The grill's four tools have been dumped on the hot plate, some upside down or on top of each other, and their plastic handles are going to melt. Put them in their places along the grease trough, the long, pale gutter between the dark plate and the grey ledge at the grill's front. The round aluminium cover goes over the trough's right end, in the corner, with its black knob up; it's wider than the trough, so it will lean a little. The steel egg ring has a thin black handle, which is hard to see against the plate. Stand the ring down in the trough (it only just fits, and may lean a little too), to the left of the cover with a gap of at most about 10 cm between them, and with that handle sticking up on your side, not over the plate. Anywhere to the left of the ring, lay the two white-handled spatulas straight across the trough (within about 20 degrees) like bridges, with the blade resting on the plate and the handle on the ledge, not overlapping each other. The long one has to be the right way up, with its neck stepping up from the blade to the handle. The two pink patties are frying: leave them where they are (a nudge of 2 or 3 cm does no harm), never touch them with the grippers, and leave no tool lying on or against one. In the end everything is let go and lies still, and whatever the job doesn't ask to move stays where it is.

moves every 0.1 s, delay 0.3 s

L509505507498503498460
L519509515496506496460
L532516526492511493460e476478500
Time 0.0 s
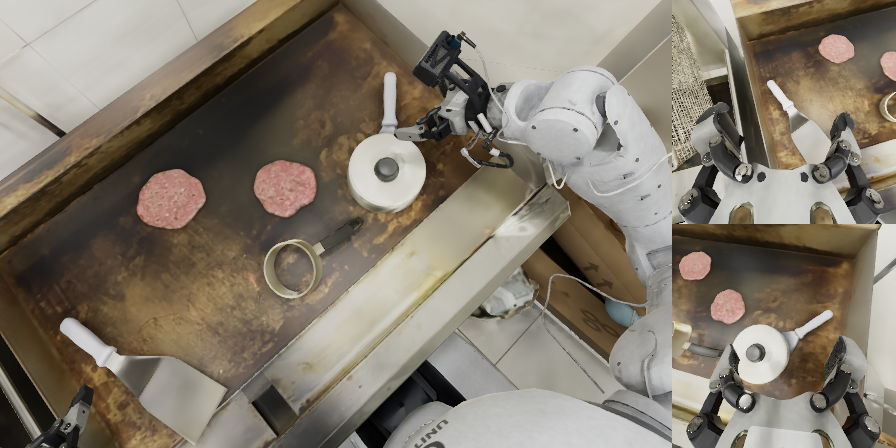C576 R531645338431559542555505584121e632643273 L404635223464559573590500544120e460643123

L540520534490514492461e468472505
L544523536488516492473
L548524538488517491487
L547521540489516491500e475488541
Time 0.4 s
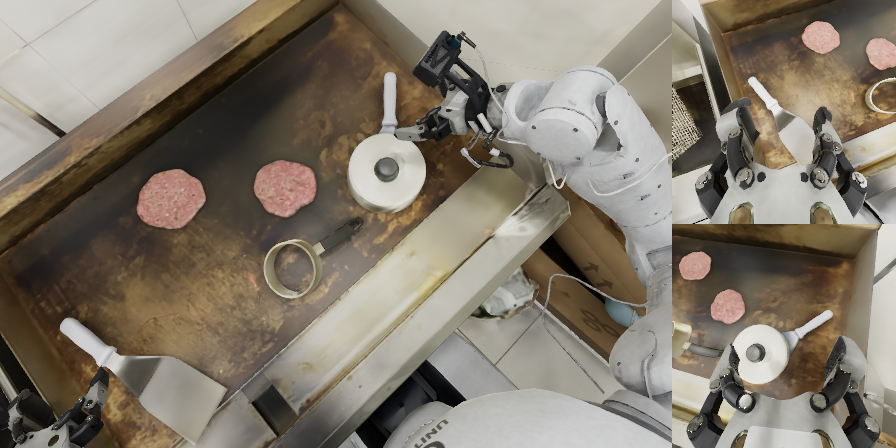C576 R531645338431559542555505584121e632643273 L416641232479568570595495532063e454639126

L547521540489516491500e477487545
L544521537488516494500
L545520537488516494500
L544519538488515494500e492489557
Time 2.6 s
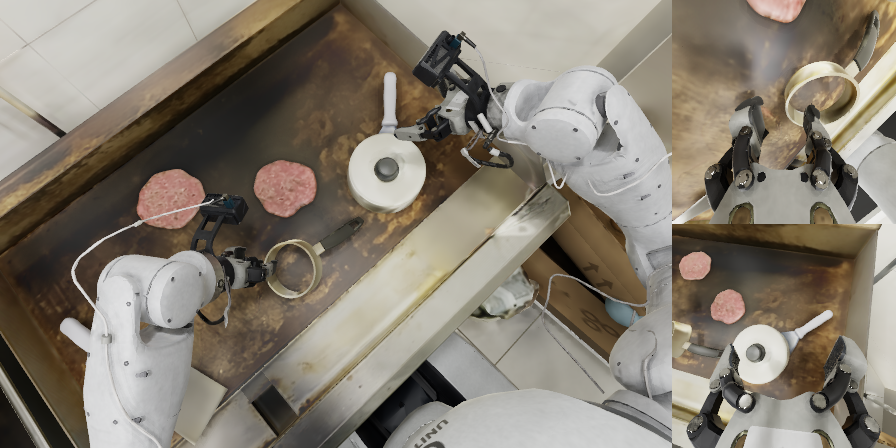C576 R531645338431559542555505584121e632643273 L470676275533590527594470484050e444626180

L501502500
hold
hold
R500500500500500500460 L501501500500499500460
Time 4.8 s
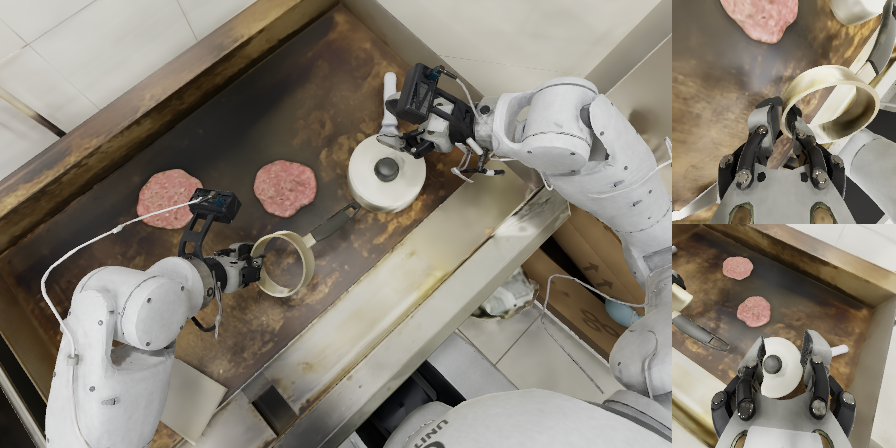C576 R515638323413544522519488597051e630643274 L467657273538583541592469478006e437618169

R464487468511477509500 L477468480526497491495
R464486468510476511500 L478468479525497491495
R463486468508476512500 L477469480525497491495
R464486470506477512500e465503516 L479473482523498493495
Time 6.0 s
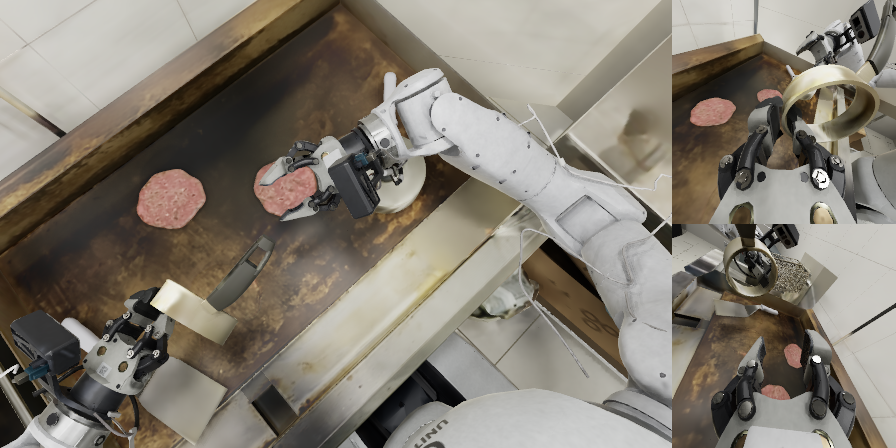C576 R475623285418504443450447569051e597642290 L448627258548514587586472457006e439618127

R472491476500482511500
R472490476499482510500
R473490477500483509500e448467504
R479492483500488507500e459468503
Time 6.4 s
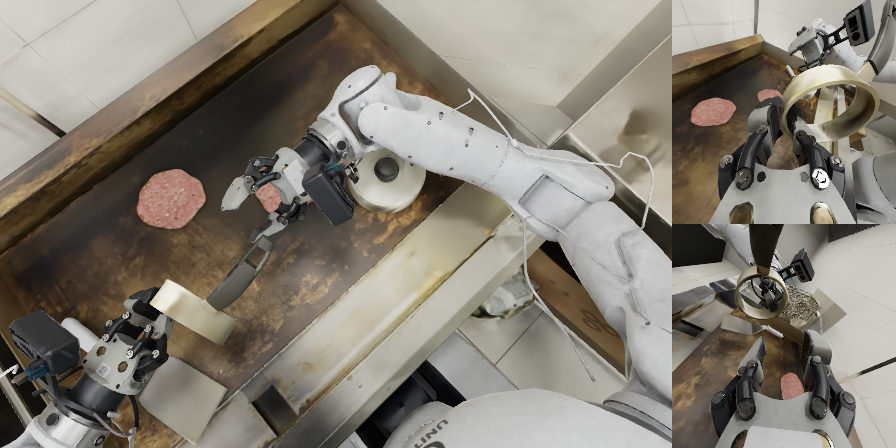C576 R465619275436493424443438554051e581634295 L448626258548514587586472457006e439618127

R484497488502491504500
R492500495501495502500
R496500498
hold
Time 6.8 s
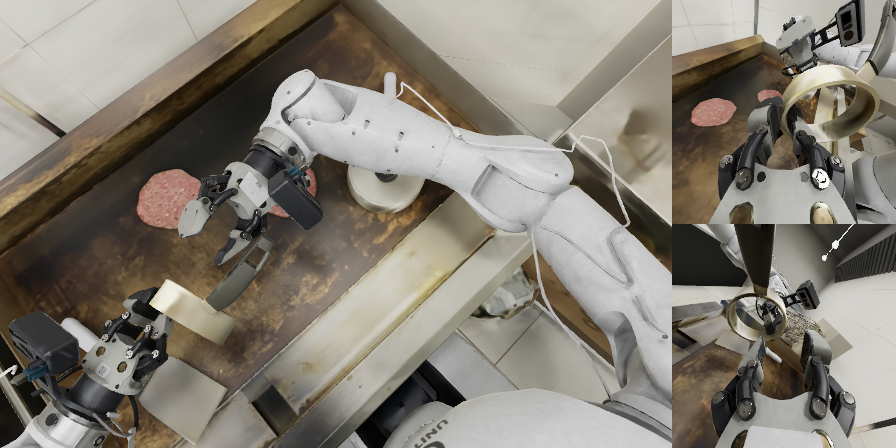C576 R457616267453486413441432543051e565626295 L448626258548514587586472457006e439618127

hold
hold
R498498495497497500500 L502499500501501497495
R496495490493494499500 L504498499502503494495
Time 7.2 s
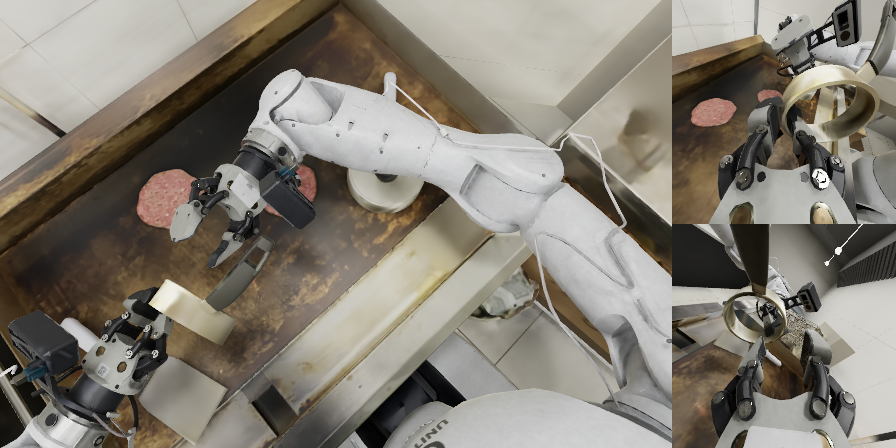C576 R456616267454486412441432542051e560624294 L448626258548514587586472457006e439618127

R493494484491492498500 L505499500502504492495
R492492482490492498500 L506500500502504492495
R490492478493495499500e485493493 L506501500501503493495
R489492476496497499500e491494497 L505501500501503493495
R492497479 L504502500500502496495
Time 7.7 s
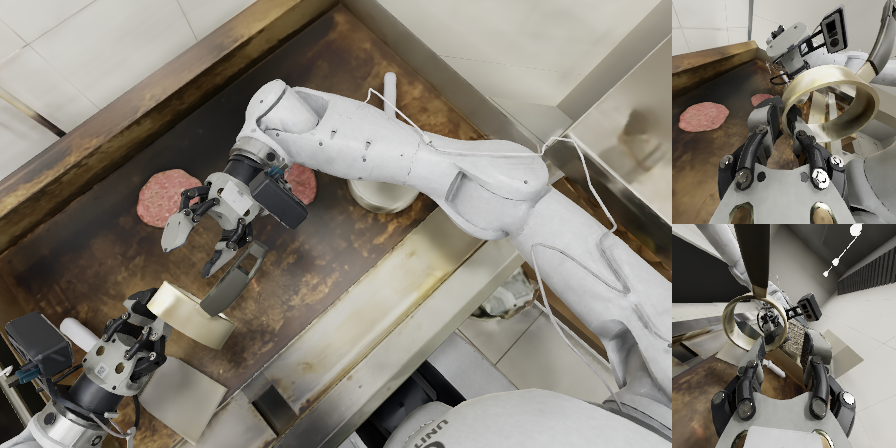C576 R454613261463476410435438544051e555623291 L449624258553506585581466452006e439619128

R495496483 L502503500
R498497492 L502502500
R500498497 L502502500
L502502500
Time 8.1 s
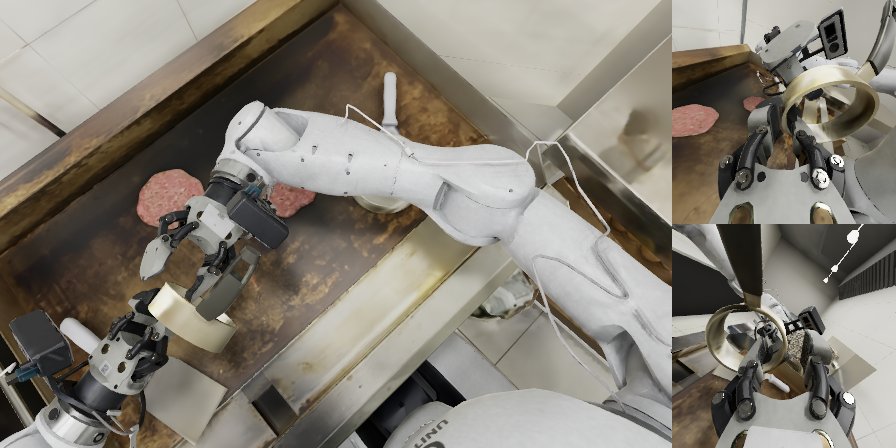C576 R451611254465473410433440544051e551621289 L450624258555502584578462450006e439621129

L501502500
L501502500
hold
hold
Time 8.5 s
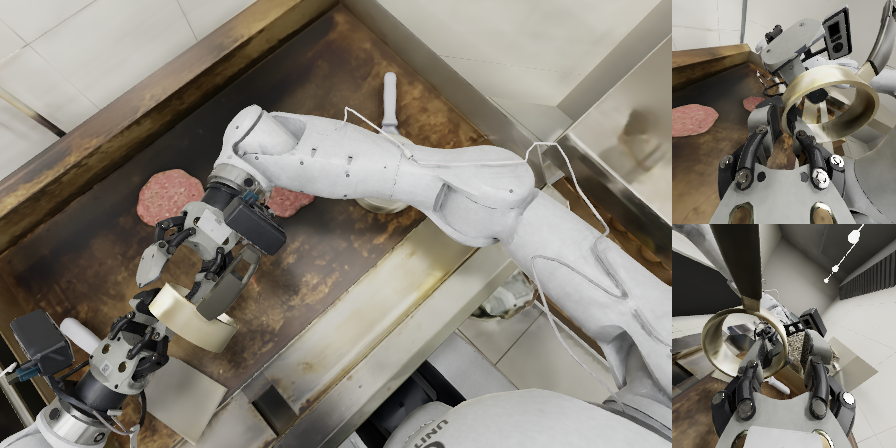C576 R451610252465473410433440544051e551622289 L451624258555502584577461450006e439621129

hold
R500500500500500500460
R500500500500500500460
R500500500500500500462
R500500500500500500481
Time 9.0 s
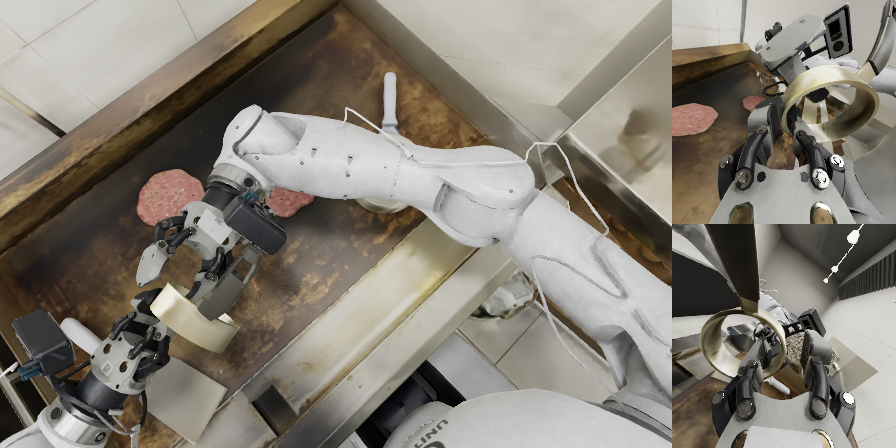C576 R451610253465473410433440544038e551622289 L451625258555502584577461450006e439621129

R500499500500500500493
R500499500500500500493
R500500500500500500493
hold
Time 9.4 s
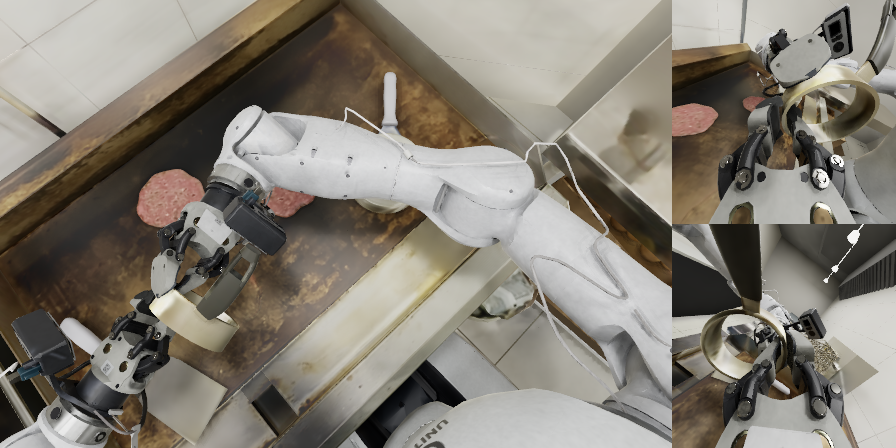C576 R451610252465473410433440544007e551622289 L451625258555502584577461450006e439621129

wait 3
L500500500500500500540
L500500500500500500540
L499500501500500500535
L499500500500500500516
L499499500501500500505
hold
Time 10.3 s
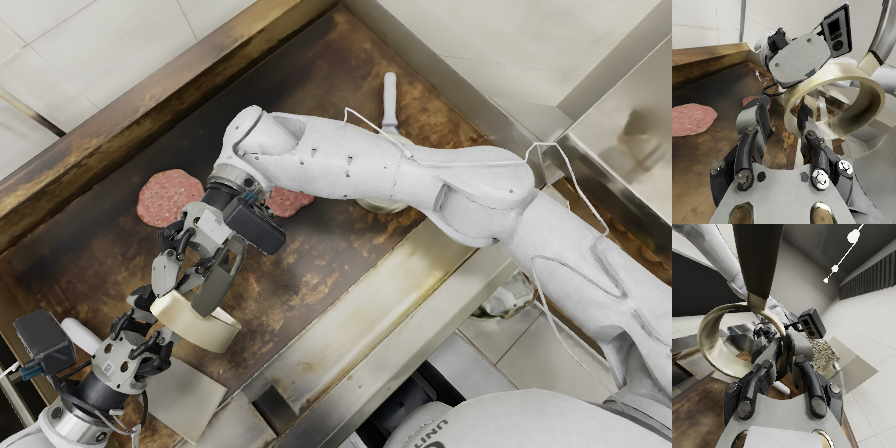C576 R450610252465473410433440544005e551622289 L451625258555502583577461450045e439621129

hold
hold
L494500491
L488499482
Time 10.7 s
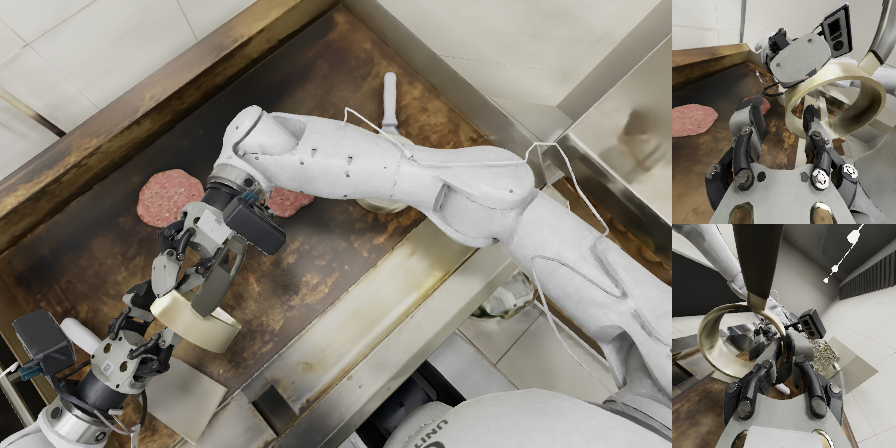C576 R451610252465473410433440544005e551622289 L451625258555502583577462450049e439620129

L480500473
L477500469
R506506496506498500496e504489507 L480501474
R513512493511496499496e507483512 L485501481
R523522490519493498496 L493500491
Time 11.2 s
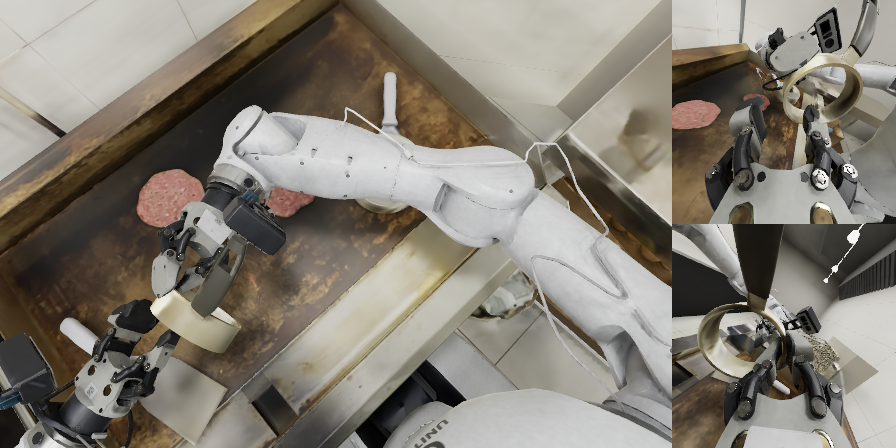C576 R451610252465473410433440544005e551621290 L445624248556501583577462449049e440616124

R529528487524490498496 L497500497
R534531487527489498496 Le502506499
R536532488528489498496 Le503506500
R538533493528489498496e516465514
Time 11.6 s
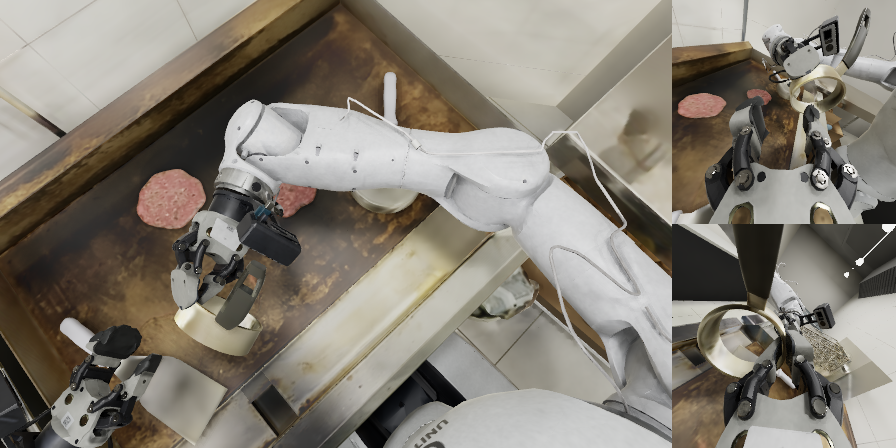C576 R459619248474497404429433522005e555614294 L441625243555502583577462449049e441613120

R540534495528488497496e515461512
R544537502528488496496
R548538506528488496496
R551538514527489495496
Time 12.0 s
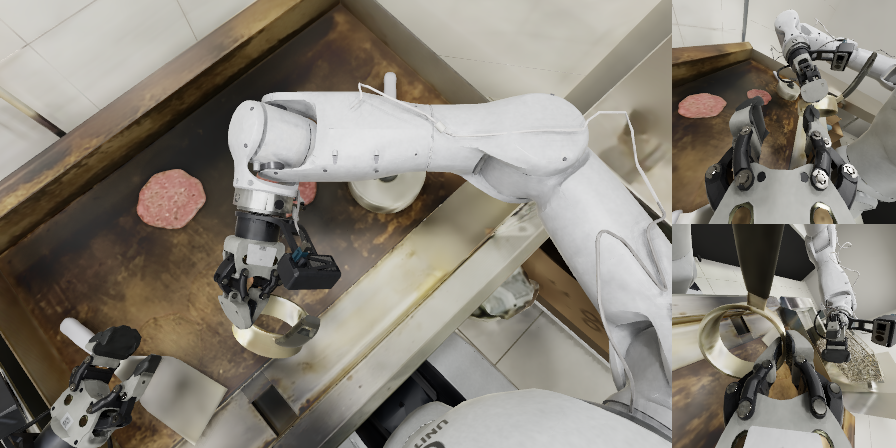C576 R474633244491536407426435482005e561603300 L441624243555501583577462449049e441614120

R553537519525489495496e522464505
R556534522523490495496e523462503
R558532525523490495496
R559528526521489495496 Le502507500
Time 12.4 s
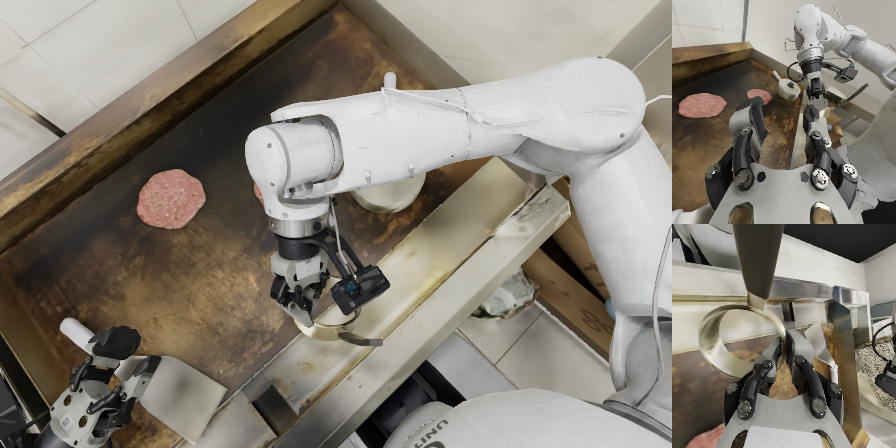C576 R492647247506565424429450451005e568593302 L441624243555502583577462449049e441614120

R560524525520489495496 Le503507500
R559521524518490495496e524470496
R558520524516491495496e522469493
R549518522513493495496
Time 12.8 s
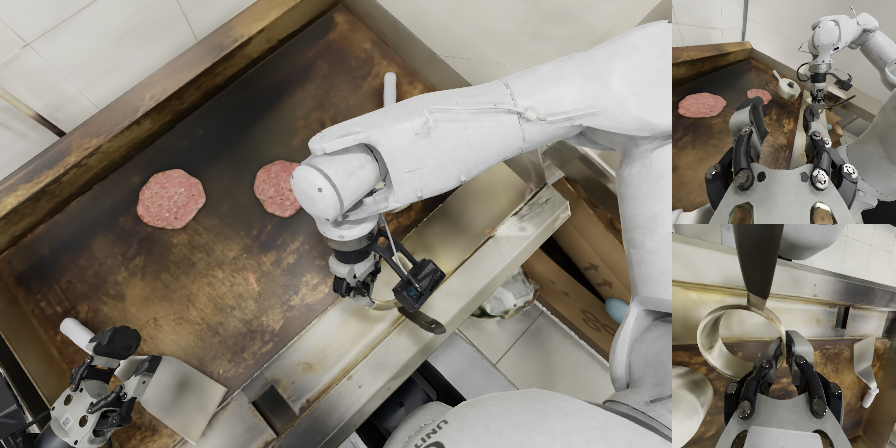C576 R519662259523586454437477426005e578580303 L441624243555501583577462449049e441615120

R539516517510494496496
R522516509506496498496
R509517503e496498499
R502511501e494498499
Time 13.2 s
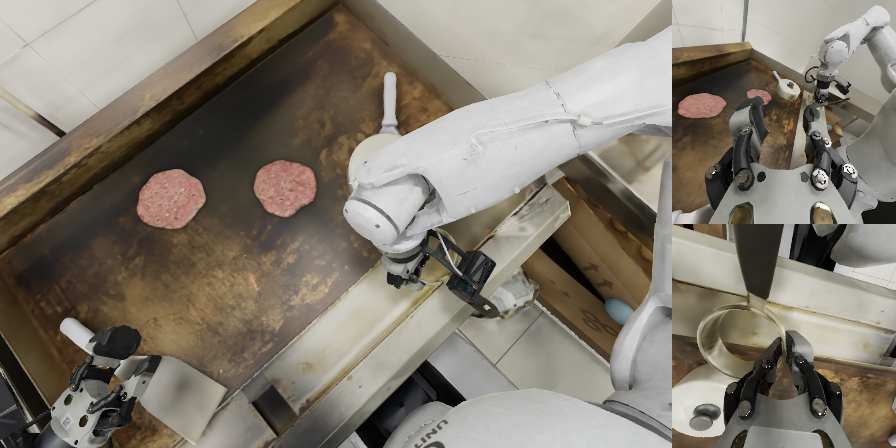C576 R539669268533591474445496416005e585572302 L441624243555502583577462449049e442616120

R502504501 Le502506501
Le502505501
hold
hold
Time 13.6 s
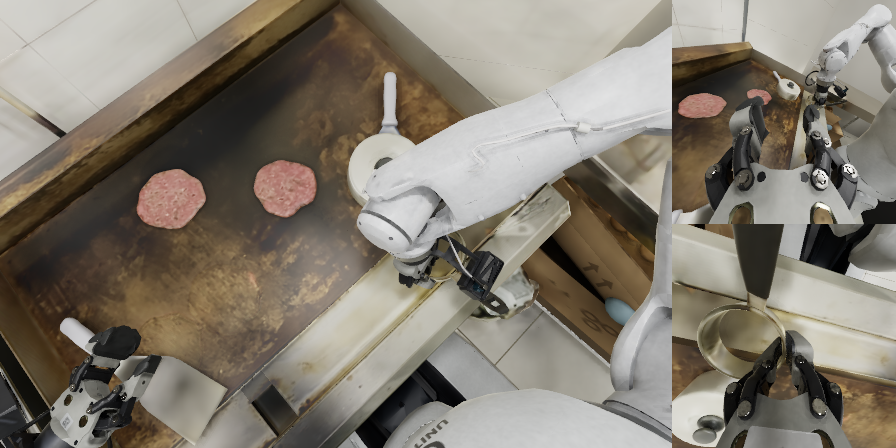C576 R541673268534591476447498416005e585572302 L441624243555502583577462449049e442616120

hold
hold
hold
hold
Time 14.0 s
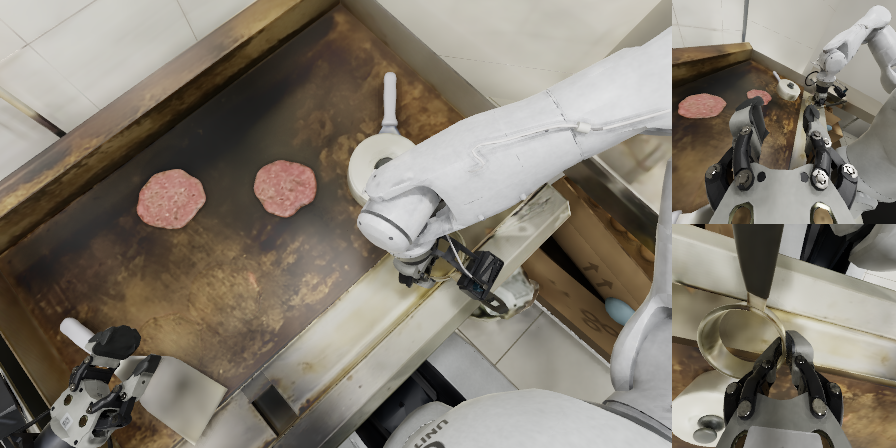C576 R541674268534591477446498416005e585572302 L441624243555501583577462449049e442617120

hold
R502504500501495499496
R503507500501489498496
R504513500501488497496
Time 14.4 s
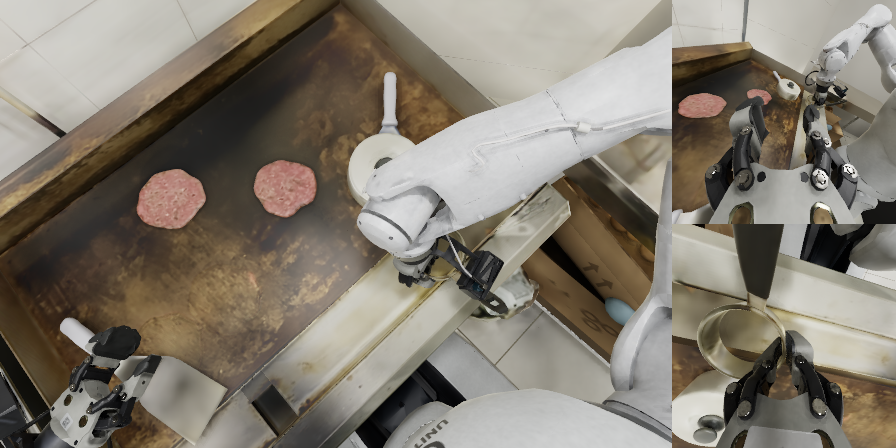C576 R541674268534591477446498416005e584572301 L441624243555501583577462449049e442617120

R504517500501489497496
R504525499501493498496
R502531499
R503526499
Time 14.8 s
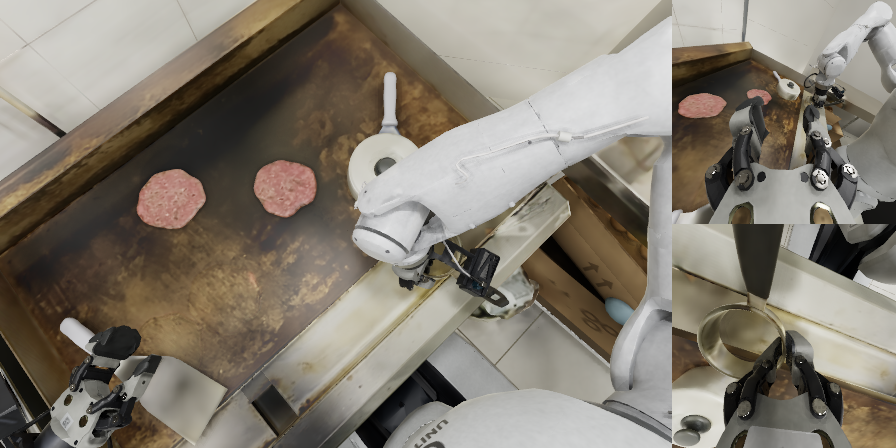C576 R542678269539591484460501408005e579573301 L441624243555501583577462449049e442617120

R502518499e490507500
R501509500e493501499
R501505500
R500500500
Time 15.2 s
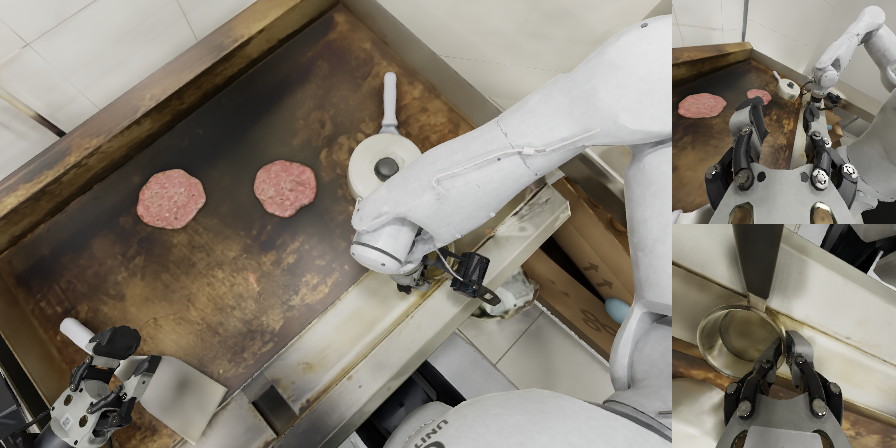C576 R542687269540590485462502408005e574577302 L441624243555501583577462449049e442617120

R500500500
R500496500
R500496500
R500497500
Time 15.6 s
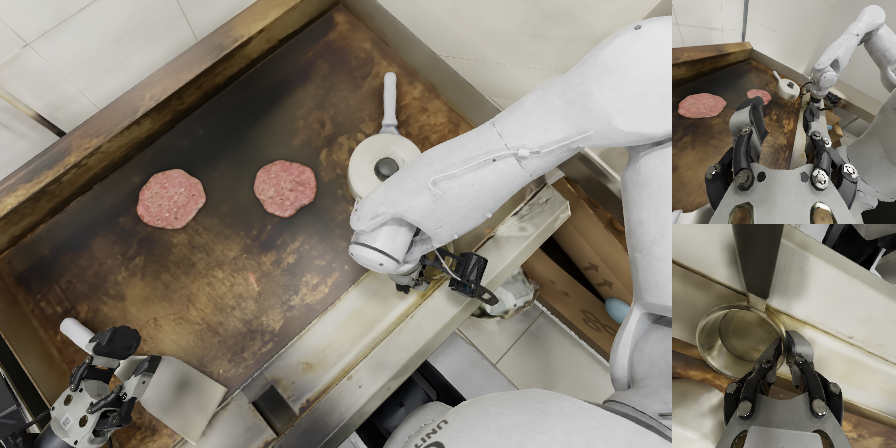C576 R542687269540590485462502408005e573577301 L441624243555501583577462449049e442617120

hold
hold
hold
R501499498500500500536
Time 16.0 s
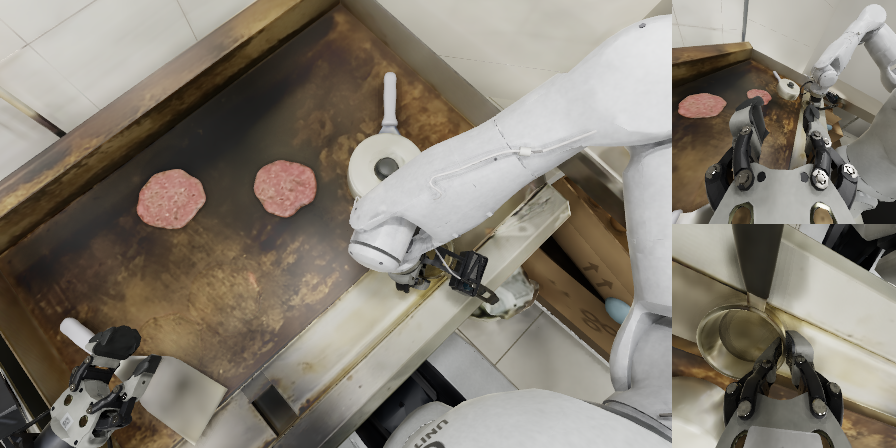C576 R542686269540590485462502408005e573576301 L441624243555501583577462449049e442617120

R500500499500500500536
R500500500500500500527
R500500500500500500508
hold
hold
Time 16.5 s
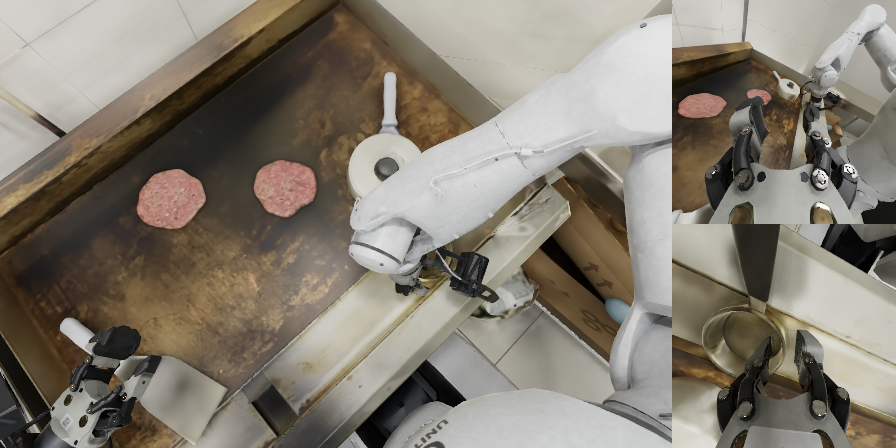C576 R542686269540590485462502408038e574576301 L441624243555501583577462449049e442617120

hold
R500488500
R500476501
R496465508502503503500
R494460514503506504500
R489463528505511507500
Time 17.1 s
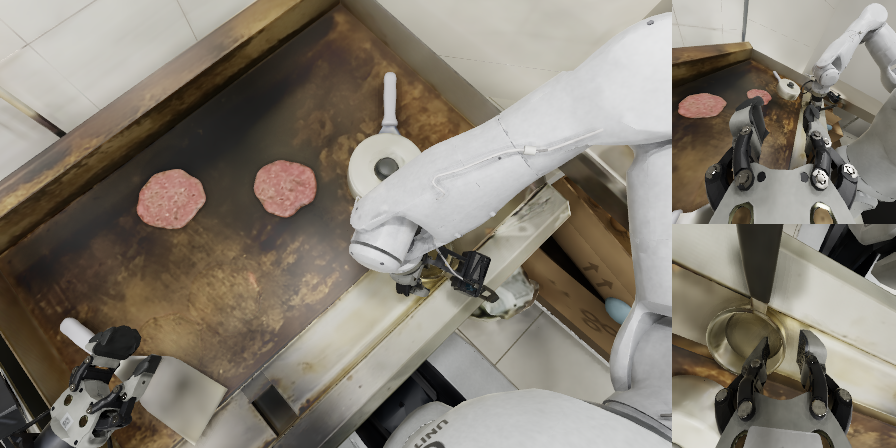C576 R542683269541590485462502408039e575574301 L441624243555501583577462449049e442617120

R486468540507515510500
R484473552509520511500
R482477558510522512500e528489494
R481479560512523512500e521490494
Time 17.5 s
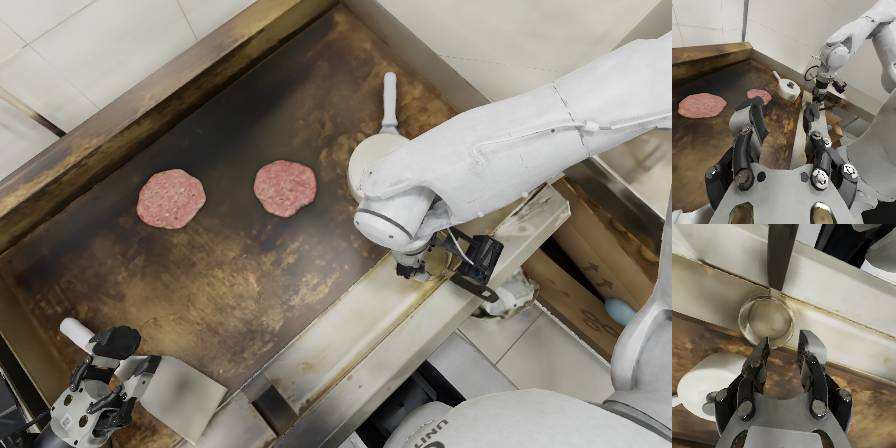C576 R538667279530594486449503414039e586566299 L441624243555501583577462449049e442617120

R482479561513523511500
R484481554511520509500
R486483548510518508500
R489488535508513506500
